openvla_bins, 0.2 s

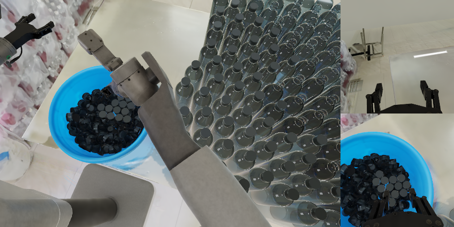R -168 -85 641, -40 -10 91, 71 -66 24, 37. L -435 -313 735, 42 -75 51, 90 40 -17, 72. Camera 799, -1 -36 -93

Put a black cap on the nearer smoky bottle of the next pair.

113 135 146 125 129 122 127 128 128 128 128 128 128 255
